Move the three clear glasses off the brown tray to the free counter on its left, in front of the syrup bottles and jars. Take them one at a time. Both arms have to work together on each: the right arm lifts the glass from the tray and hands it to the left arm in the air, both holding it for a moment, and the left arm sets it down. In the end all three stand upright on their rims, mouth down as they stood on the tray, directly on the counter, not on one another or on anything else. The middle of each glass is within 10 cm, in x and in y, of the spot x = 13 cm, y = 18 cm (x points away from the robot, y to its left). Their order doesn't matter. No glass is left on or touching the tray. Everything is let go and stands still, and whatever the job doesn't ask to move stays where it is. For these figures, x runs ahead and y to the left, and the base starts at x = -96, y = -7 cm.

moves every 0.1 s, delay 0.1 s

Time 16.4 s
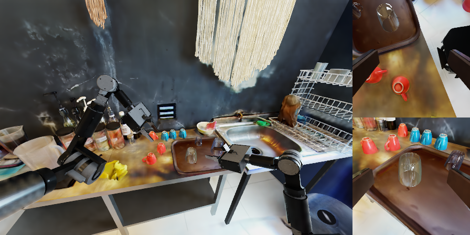C528 R545613368436542564571500571075e617655286 L473591373556582490483499401074e398592335 E500529

E500510
hold
hold
R497505503
R493510507
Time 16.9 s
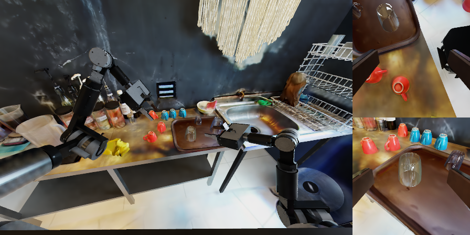C538 R544613365436542564571500570075e616655282 L472591370556582490483499401074e397592332 E500538

R488518511500499499500
R484524514
R483525514
R484524514
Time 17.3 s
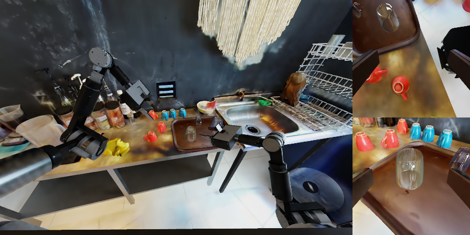C538 R539622370436542564570499571075e614657279 L472591370556582490483499401074e397592332 E500538

R488518511
R492512507
R496505503
hold
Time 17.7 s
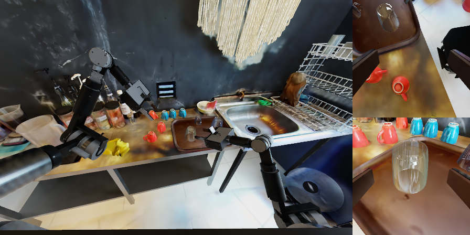C538 R534628374436542564570500571075e612658277 L472591370556582490483499401074e397592332 E500538

hold
hold
R494504505
R489508511499499500500
R484511516
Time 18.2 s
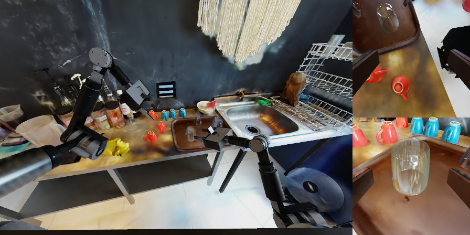C538 R532630376436543563570500571075e610658277 L472591370556582490483499401074e397592332 E500538

R480512520
R481512517
R484509514
R488507511
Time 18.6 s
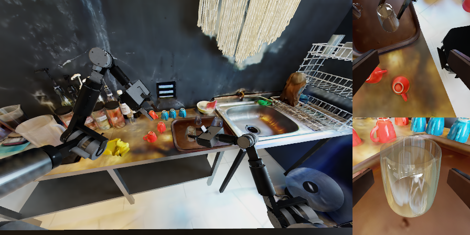C538 R524635384435543563570500572075e606657280 L472591370556582490483499401074e397592332 E500538

R491506509
R495503505500500501460
R499500501500500501460
R500499500500500500460
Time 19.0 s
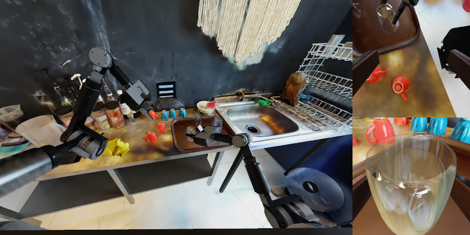C538 R521637387435542563570501572062e603656281 L472591370556582490483499401074e397592332 E500538

R500499500500500500460
R500500500500500500460
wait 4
R500490500
R500481500
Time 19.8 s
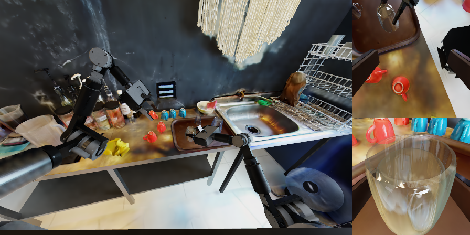C538 R521637387435543563570501572062e603656282 L472591370556582490483499401074e397592332 E500538

R499467500
R497456500
R485456496501495500490
R474460491501490500490
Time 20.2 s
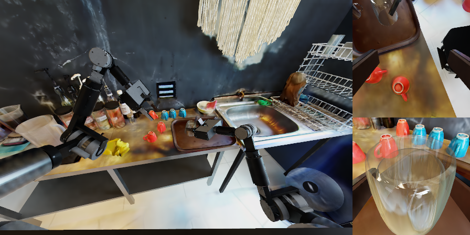C538 R519622386434543562568501573062e600651290 L472591370556582490483499401074e397592332 E500538

R459473485501484500490
R447485481501480500490
R445491479500479500490
R444493478500478500490
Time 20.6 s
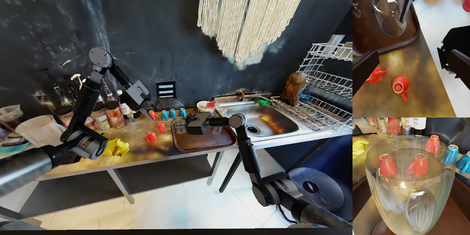C538 R500613379420543543547500588062e593643300 L472591370556582490483499401074e397592332 E500538

R451494482500481500490
R458494484500484500490
R470496488500489500490
R481497493500493500490
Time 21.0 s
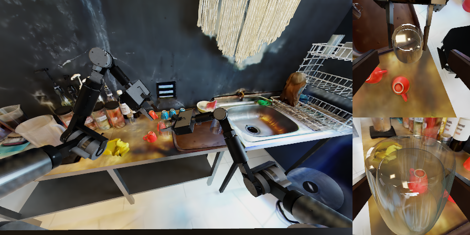C538 R480611371412543519522500598062e584635305 L472591370556582490483499401074e397592332 E500538

R491498497501497500490
R498498499e504499502
Re505499502
hold
